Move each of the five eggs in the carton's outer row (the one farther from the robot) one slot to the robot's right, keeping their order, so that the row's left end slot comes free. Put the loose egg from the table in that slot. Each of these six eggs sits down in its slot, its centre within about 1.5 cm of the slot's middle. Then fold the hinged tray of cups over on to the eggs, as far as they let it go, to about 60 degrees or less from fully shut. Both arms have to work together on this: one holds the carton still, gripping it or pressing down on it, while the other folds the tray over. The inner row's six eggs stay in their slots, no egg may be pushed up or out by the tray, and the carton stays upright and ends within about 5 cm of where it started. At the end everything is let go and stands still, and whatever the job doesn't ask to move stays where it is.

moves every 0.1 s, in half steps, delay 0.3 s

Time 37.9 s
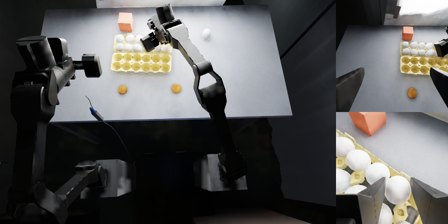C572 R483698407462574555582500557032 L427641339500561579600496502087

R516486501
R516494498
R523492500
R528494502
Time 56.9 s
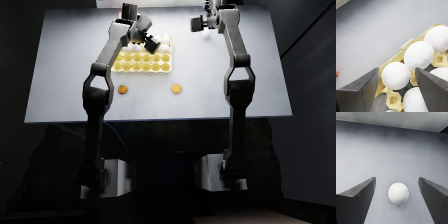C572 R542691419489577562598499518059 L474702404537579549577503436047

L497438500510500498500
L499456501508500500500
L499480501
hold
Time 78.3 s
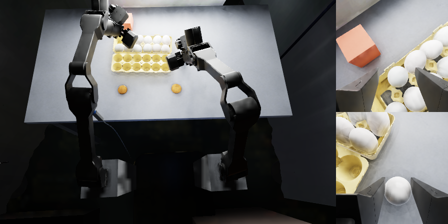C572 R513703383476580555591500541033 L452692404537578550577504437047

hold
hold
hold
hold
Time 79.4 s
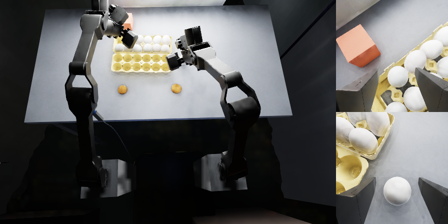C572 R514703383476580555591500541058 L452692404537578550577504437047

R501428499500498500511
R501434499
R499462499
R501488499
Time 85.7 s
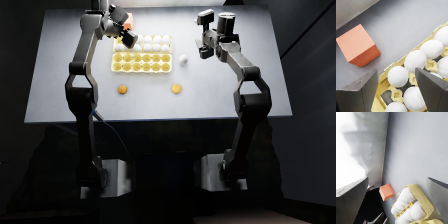C572 R527685405454548575516587454079 L452692404537578550577504437047

L757494390506570500500
L715494388506560500500
L636500417504538499500
L552500467503516500500
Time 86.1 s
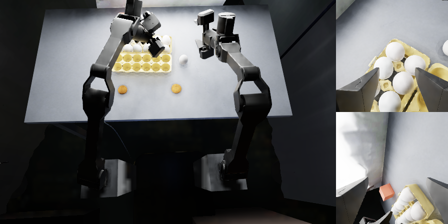C572 R527685405454548575516587454079 L491692393553577536550506414047

L507500496
L496496504
hold
hold
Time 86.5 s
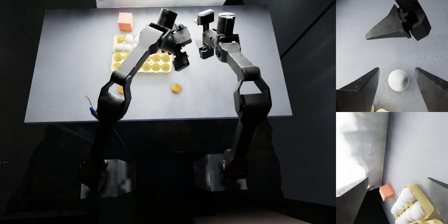C572 R527685405454548575516587454079 L515692380560576524529507405047

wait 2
L500506497497500500512
L497516497496500501512
L499520496494500503505
L497522497494500503500
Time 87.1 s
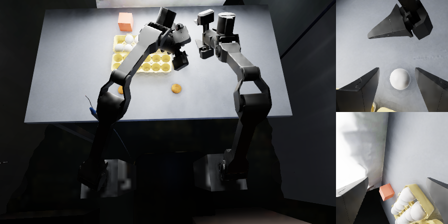C572 R527685405454548575516587454079 L515692380560576524529507405050

L500526497
L499528501497500503500
L499522501
L499518501
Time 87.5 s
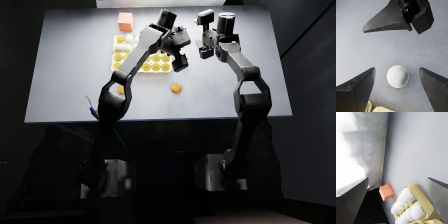C572 R527685405454548575516587454079 L514695379559578521529504404057

L501526501
L500522500
L500512500
L500512500
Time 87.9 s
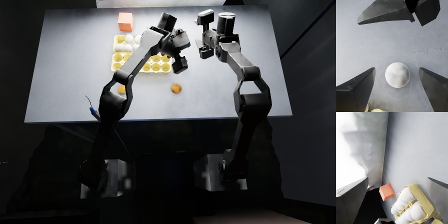C572 R527685405454548575516587454079 L514700379558579520529504404057

L499506501500500500495
L499502501500500500495
L499502501500500500492
L500504500500500500492
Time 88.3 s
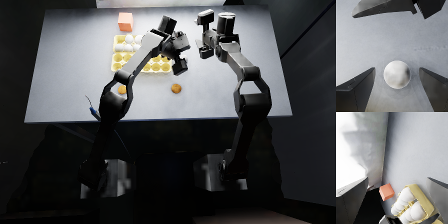C572 R527685405454548575516587454079 L514702379558579520529504404057

L499502501500500500492
L500500500500500500492
L500500500500500500492
L500500500500500500492
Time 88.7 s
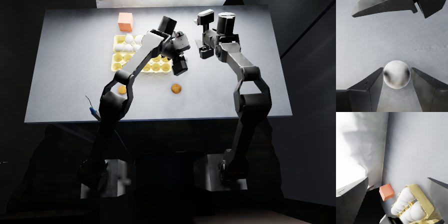C572 R527685405454548575516587454079 L514703379558579520529504404039

L497502500500498500492
L500500500500500500495
L500500500500500500492
L500500500500500500495
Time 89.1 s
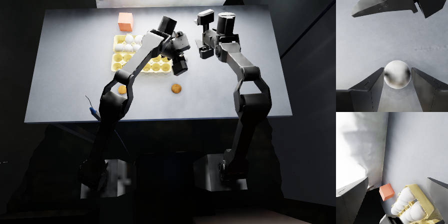C572 R527685405454548575516587454079 L514703379558579521529504404033

L501500499500500500495
L497486500500500500506
L500466500
L499438499503500497500
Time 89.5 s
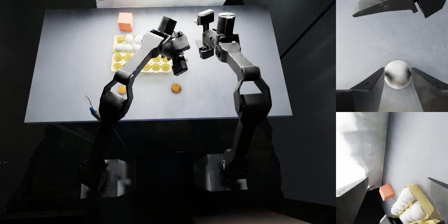C572 R527685405454548575516587454079 L514703379558579521529504404033

L500418497508500494500
L500408497513500493500
L501412499514500491500
L500448500508500494500
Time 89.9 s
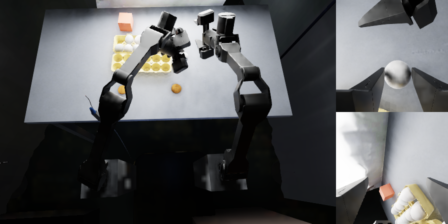C572 R527685405454548575516587454079 L514695379559578521529504404033

L499480501
hold
hold
hold
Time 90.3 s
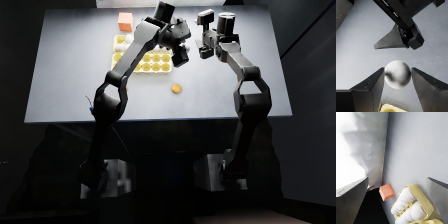C572 R527685405454548575516587454079 L515682379562574527529510405033

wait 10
L472502520500492500500
L395504565497472500500
L297512612496450501500
L218514627496434501500
L195518605496430501500
L229514566496440499500
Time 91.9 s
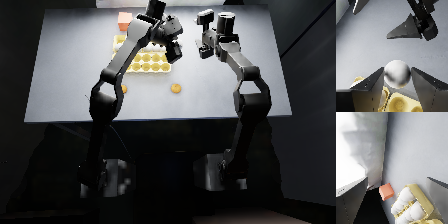C572 R527685405454548575516587454079 L501682387559574533540509409033

L322510531497460500500
L429504510497484500500
L490500502
L506500500
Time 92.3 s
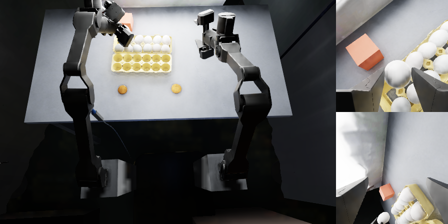C572 R527685405454548575516587454079 L446685404539576553575507434033

hold
hold
hold
hold
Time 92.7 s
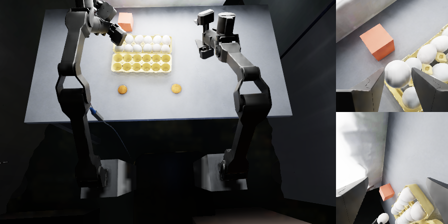C572 R527685405454548575516587454079 L441686404537576553578507437033

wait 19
L500510500
L501520501
L499522501497500500500
L499522501
L501522501
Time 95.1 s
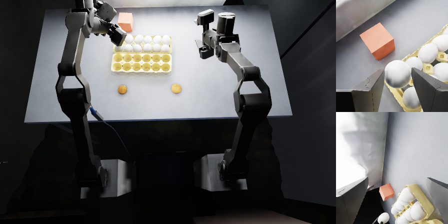C572 R527685405454548575516587454079 L441687404537576553578506437033

L501522499497500500500
L500524500
L500522503497500500500
L501522501
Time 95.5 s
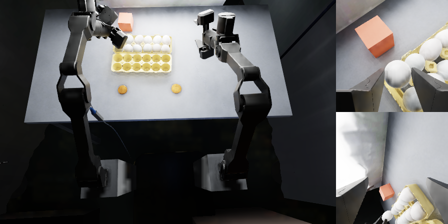C572 R527685405454548575516587454079 L441692404537577552578505437033

L500524500497500500500
L500526500
L499526501
L501520501
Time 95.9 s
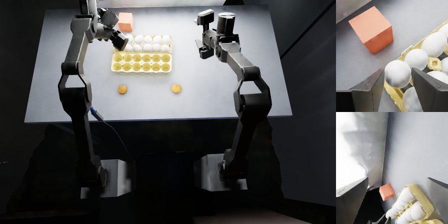C572 R527685405454548575516587454079 L441697404537578550578504437033

L500512500
L499506501500500500515
L500506500500500500515
L500502500500500500510
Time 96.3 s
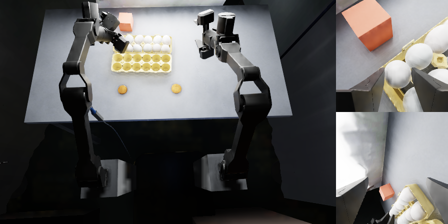C572 R527685405454548575516587454079 L441701404537578550578504437033

L500498500
L500480500
L500468500
L500454497
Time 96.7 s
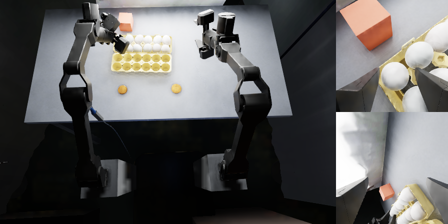C572 R527685405454548575516587454079 L441702404537578550578503437046

L500442497
L500420497510500501500
L499402499517500500500
L499396499521500498500
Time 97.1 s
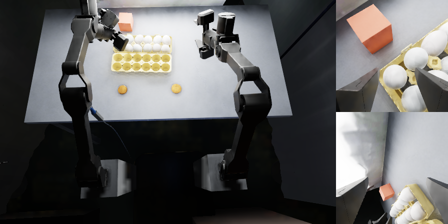C572 R527685405454548575516587454079 L441696404537578550578503437046

L499396499521500498500
L500438500513500498500
L501480499
hold
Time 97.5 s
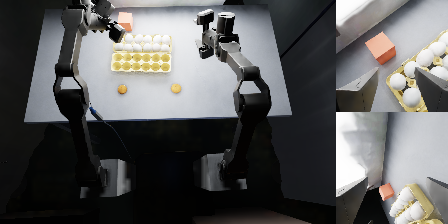C572 R527685405454548575516587454079 L441677404537572558577510438046

hold
hold
hold
R485496507500496500500
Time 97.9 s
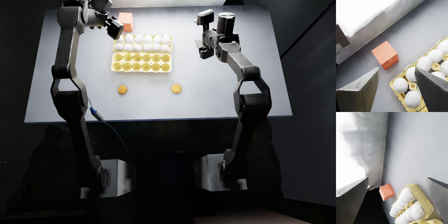C572 R527685405454548575516587454079 L441672404537570561578512438046

R445494522500490500500
R399492536500484500500
R372492537500480500500
R377496529500480500500
R417498517501486501500
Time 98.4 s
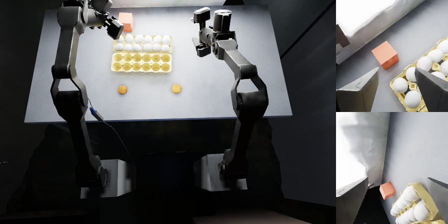C572 R520684408451548573518587455079 L441672404537570561578512438046

R465500508
R494502503
hold
hold
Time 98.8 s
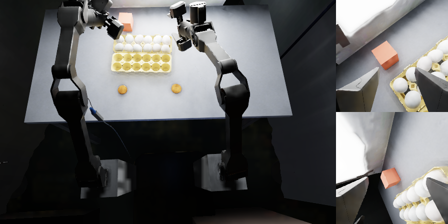C572 R499684412443548566524587457079 L441672404537570561578512438046

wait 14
L503502500
L508504500500498500500
L514512500499494501500
L524516498500492500500
L530522495500490500500
L535526492499488499500
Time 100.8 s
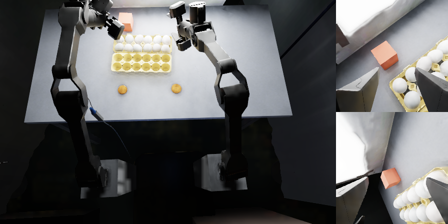C572 R499684413443548567523587457079 L442673404537570561578512439046

L538530487499484499500
L542532480501482499500
L545536474503482497500
L546538467503482497500
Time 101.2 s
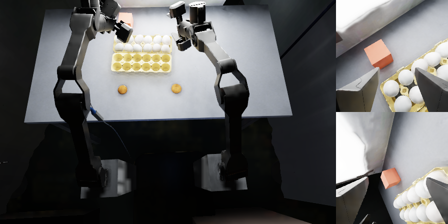C572 R499684413443548567523587457079 L448677403532571563583512445046

L543540458503480494500
L542538451504478496500
L539542443506478494500
L534538439507478493500
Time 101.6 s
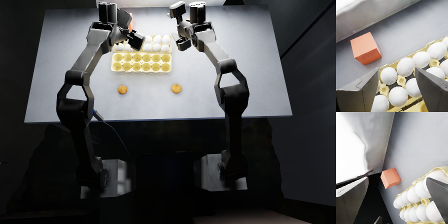C572 R499684413443548567523587457079 L458685397525569568589511456046

L529536433507478490500
L522532429508478491500
L514530425510480490500
L510526426510482490500
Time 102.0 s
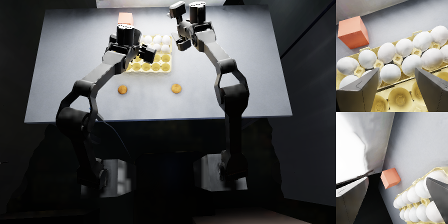C572 R499684413443548567523587457079 L465692387518566573594510469046

L505524429508482489500
L500518434508484489500
L498516439510486490500
L496512446508488491500
